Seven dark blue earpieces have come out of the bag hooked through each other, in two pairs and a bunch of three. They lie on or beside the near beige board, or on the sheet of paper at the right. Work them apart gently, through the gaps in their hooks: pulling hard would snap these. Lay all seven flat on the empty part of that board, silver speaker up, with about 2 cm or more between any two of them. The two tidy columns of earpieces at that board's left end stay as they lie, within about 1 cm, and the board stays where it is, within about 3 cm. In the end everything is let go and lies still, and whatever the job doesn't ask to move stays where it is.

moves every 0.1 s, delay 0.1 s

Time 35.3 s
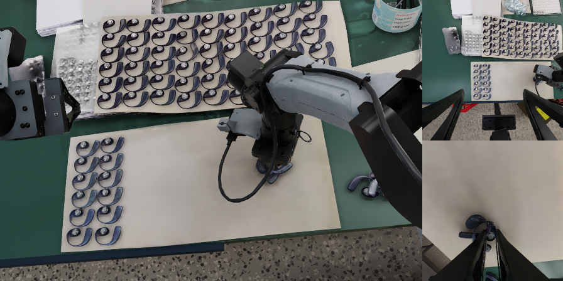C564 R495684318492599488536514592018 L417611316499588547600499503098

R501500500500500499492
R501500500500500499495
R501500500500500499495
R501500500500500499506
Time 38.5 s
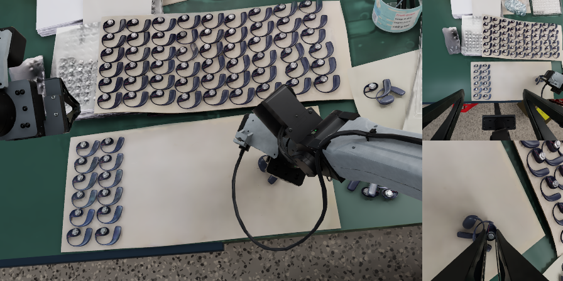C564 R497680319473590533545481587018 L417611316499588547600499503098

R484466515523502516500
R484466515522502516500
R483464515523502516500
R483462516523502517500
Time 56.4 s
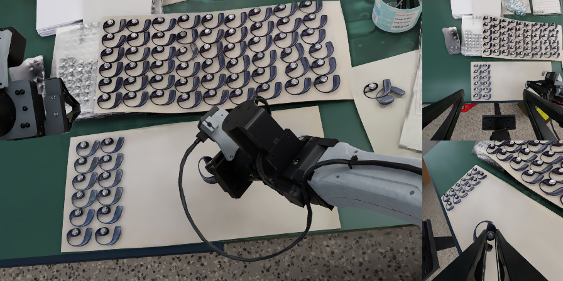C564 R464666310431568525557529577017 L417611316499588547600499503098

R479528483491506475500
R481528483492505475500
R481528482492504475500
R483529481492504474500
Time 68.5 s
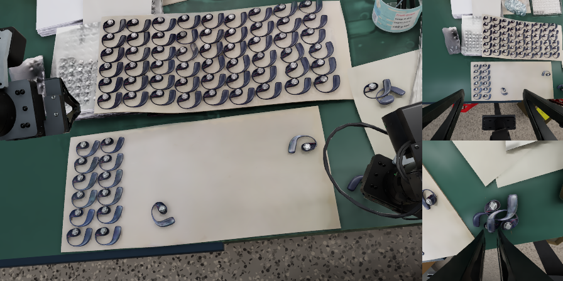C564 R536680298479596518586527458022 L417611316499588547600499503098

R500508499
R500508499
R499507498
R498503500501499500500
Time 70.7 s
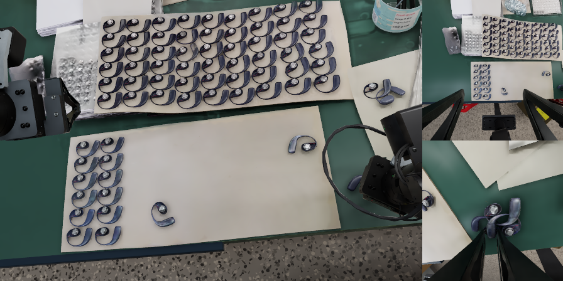C564 R535682299478596520587528459022 L417611316499588547600499503098

R500500500500499500495
R500500500500500500494
R500500500500500500494
R500500500500500500494
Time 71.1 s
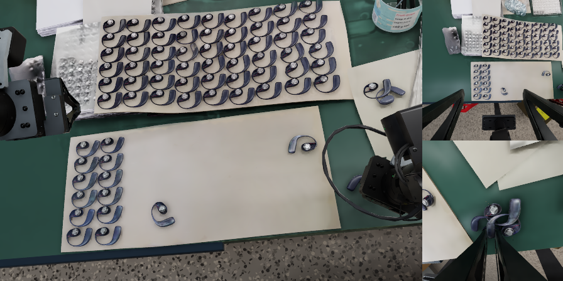C564 R535682299478596520587528460015 L417611316499588547600499503098

hold
hold
hold
R500500500500500500507
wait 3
R499499499
R499498498499500501500
R499496495495497502500
R500495493491495504500
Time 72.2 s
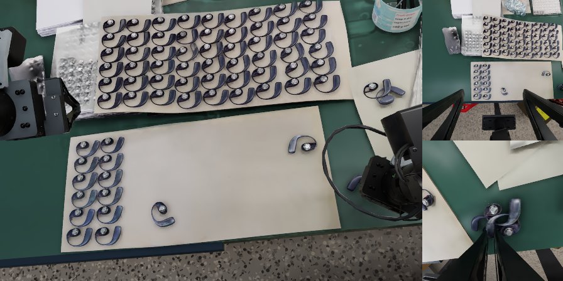C564 R535682299477595519587529460014 L417611316499588547600499503098

R499493491488492505500
R498492491489491504500
R500492491489490505500
R502492492488490505500
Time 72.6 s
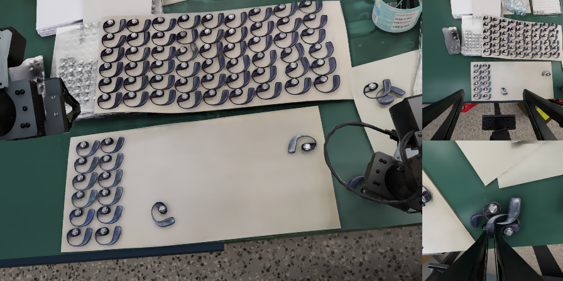C564 R536681298473596510588528462014 L417611316499588547600499503098

R504493493488491505500
R504492492487489505500
R504492491486489505500
R504492491486489504500
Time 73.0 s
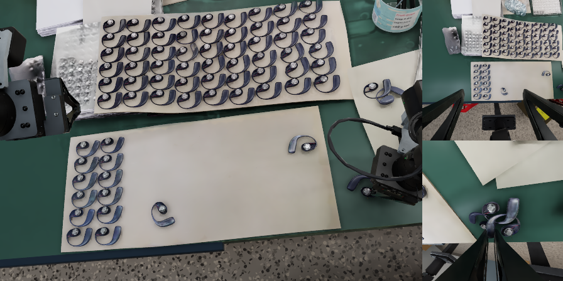C564 R538680298469595497589528465014 L417611316499588547600499503098

R504492489486489504500
R505492488486489504500
R506492488485490503500
R506492488485490503500
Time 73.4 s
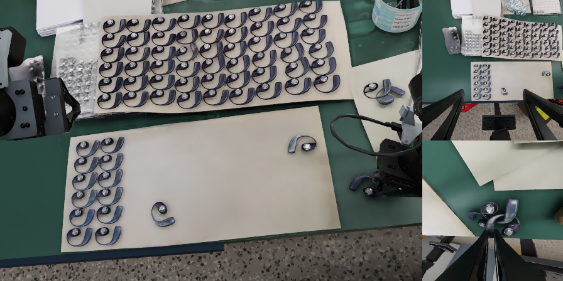C564 R540679298467593483592527470014 L417611316499588547600499503098

R507492487484490503500
R508491486484490502500
R506492486487492501500
R506491485485490501500
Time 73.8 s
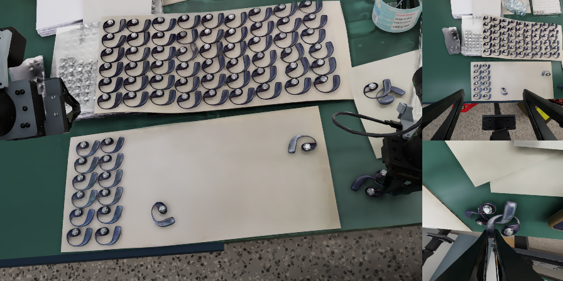C564 R542679298467589469593526476014 L417611316499588547600499503098

R508490485483488502500
R507491487485490501500
R506491483490489502500
R503489479493488502500
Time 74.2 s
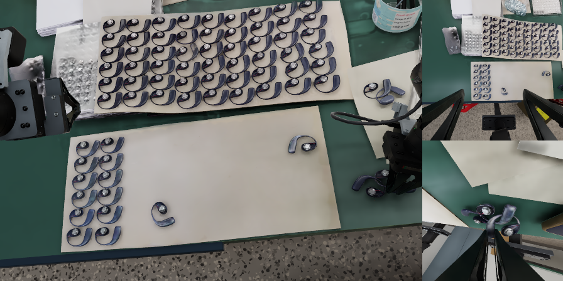C564 R544679298469586459595526482014 L417611316499588547600499503098

R502488478495486502500
R502488478496486502500
R502488478496485503500
R502488476497484503500
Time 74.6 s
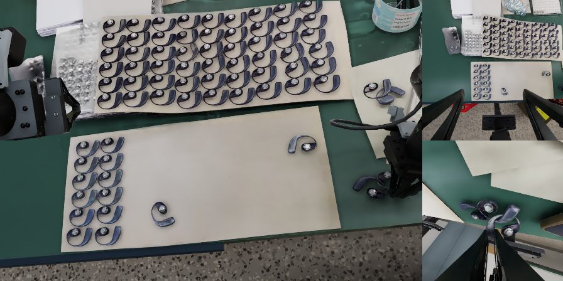C564 R545678296471585457596528491014 L417611316499588547600499503098

R503488476497483503500
R503488476497483504500
R503488476496482504500
R503488476496482504500
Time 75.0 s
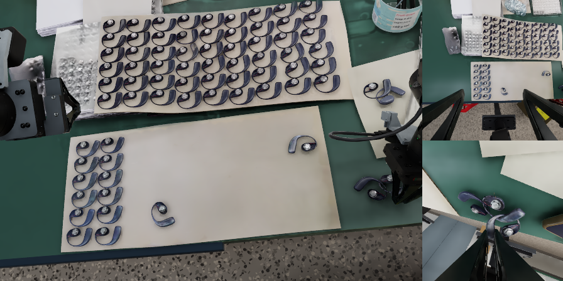C564 R545677293474585455595532506014 L417611316499588547600499503098

R503489478495486503500
R503488479495486503500
R504488479495485503500
R504488477495484504500
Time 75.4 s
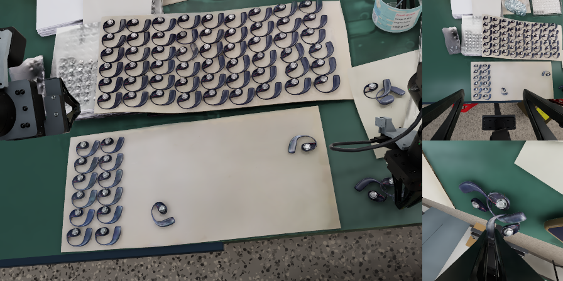C564 R546677291477585453592535519014 L417611316499588547600499503098

R504489478497481504500
R505490480498478505500
R504490486499482504500
R503491490499487502500
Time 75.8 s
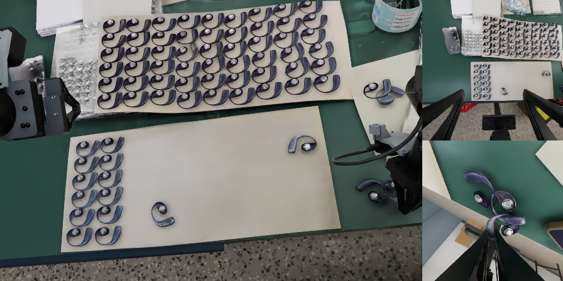C564 R547677289481585451586538534014 L417611316499588547600499503098

R501492494500492501500
R500492497500494500500
R500493499502496500500
R500493502503496500500
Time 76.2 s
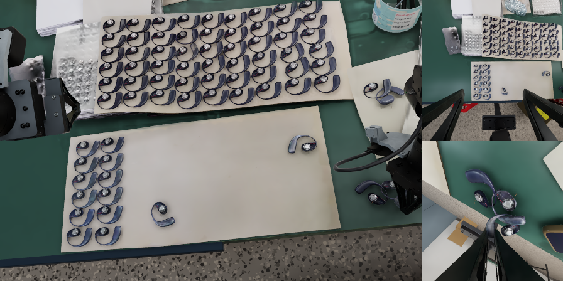C564 R548677289483586452583539541014 L417611316499588547600499503098

R500493504503496500500
R499494505504497500500
R499495506504497500500
R498495507505497500500
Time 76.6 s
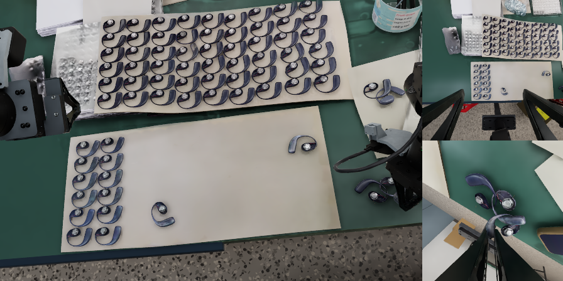C564 R548677291484588456582537544014 L417611316499588547600499503098

R498495507505497501500
R498496507507497502500
R497496507508496504500
R497496505506496504500
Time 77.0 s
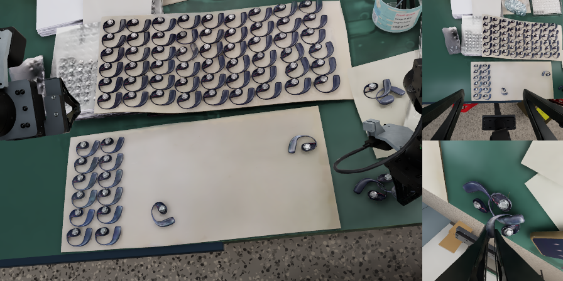C564 R548678294484591461581535548014 L417611316499588547600499503098

R498494497505494508500
R499493491505492511500
R500491488504492513500
R500489488504492513500
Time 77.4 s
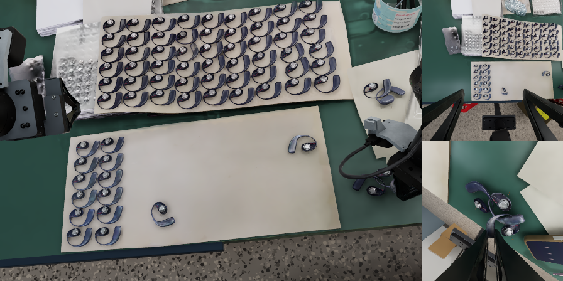C564 R548678295479592468575536556014 L417611316499588547600499503098

R499490488502491513500
R498490486501491513500
R497490485500492512500
R498490484499491515500
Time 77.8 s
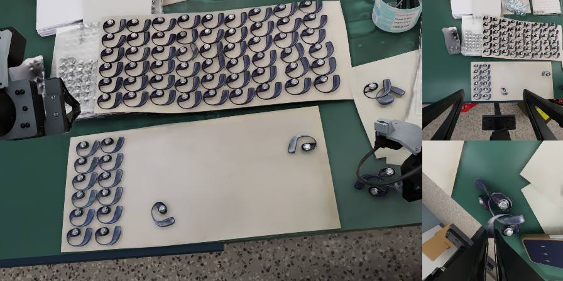C564 R550677295473592471568539562014 L417611316499588547600499503098

R499489484499489519500
R498490485498491516500
R496489485497491516500
R496488486497491516500
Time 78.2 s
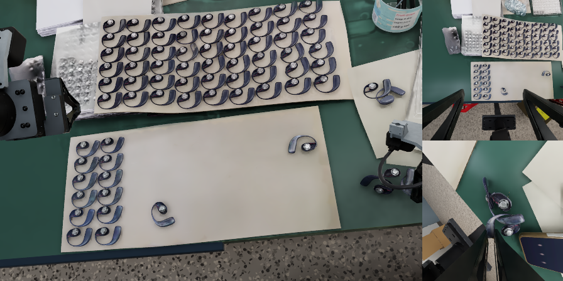C564 R552676294464589473557544569014 L417611316499588547600499503098

R497487486498491517500
R499486488498492518500
R498485489498491518500
R497484488497491518500
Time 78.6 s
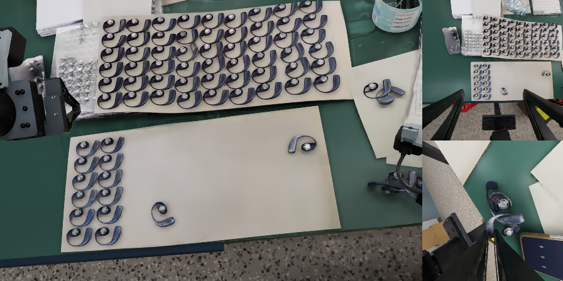C564 R554676293455585472546549574014 L417611316499588547600499503098

R495482488497493516500
R494480488496495513500
R493479489496496511500
R494479490495497510500
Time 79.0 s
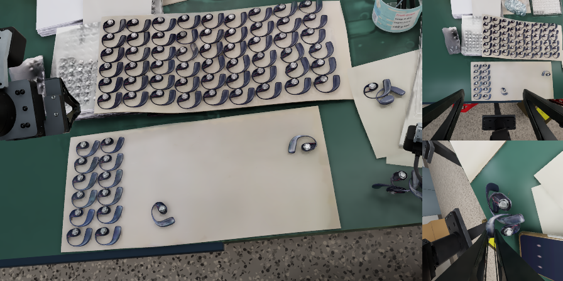C564 R555674292450581471537551578014 L417611316499588547600499503098

R494480489494498509500
R493483489493499508500
R491486489493500507500
R491487490493500506500
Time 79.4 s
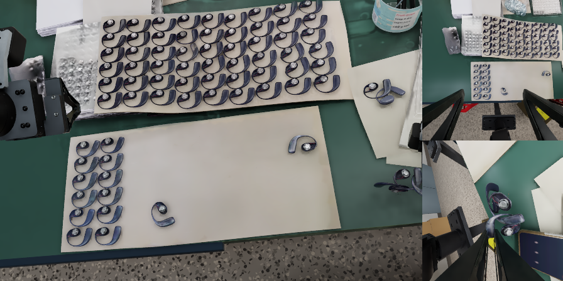C564 R556672292448580471534551579014 L417611316499588547600499503098

R492488490493501506500
R492488490493501505500
R493489491494501505500
R494491492495501504500
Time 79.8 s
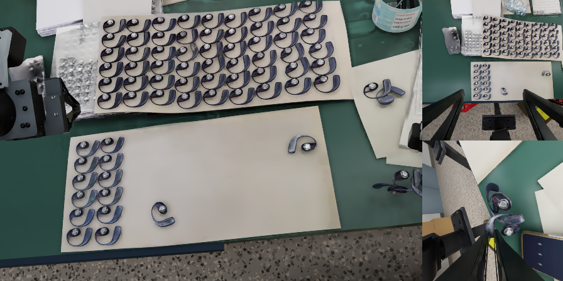C564 R555670291446578469532553578014 L417611316499588547600499503098

R496494494496500502500
R498497496
hold
hold
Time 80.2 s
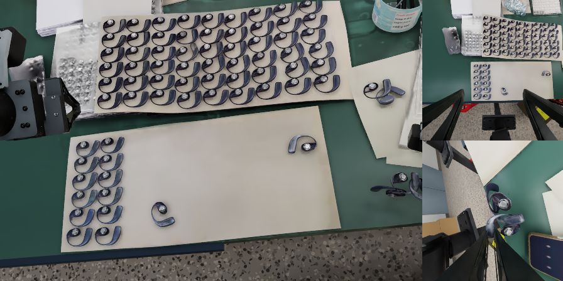C564 R554669290444575466531557576014 L417611316499588547600499503098

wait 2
R501502500501499498500
R501502499502499496500
R497504500504497494500
R493506501505494493500
R488507501505491492500
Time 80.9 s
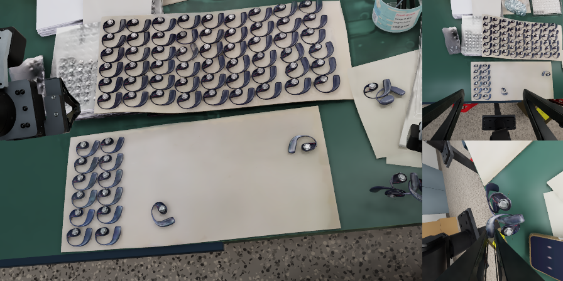C564 R553669290445576465530557576014 L417611316499588547600499503098

R487507502505490492500
R486508502506490492500
R486508502506490492500
R486507503507490493500
